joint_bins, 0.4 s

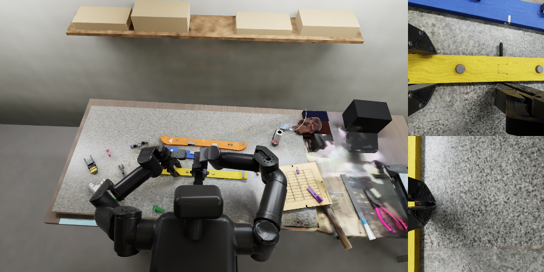R joints 98 -160 -76 -93 22 -12 71, 387 11 19, 6 0 -100, 2 100 1, 6. L joints -35 41 -47 -107 -19 45 -78, 429 138 18, 0 -34 -94, -100 2 -1, 44. Camera -151 -37 1344, 53 2 -85, 5 -100 0

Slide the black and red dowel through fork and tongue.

128 127 128 130 128 127 128 0 128 128 128 128 128 128 128 0
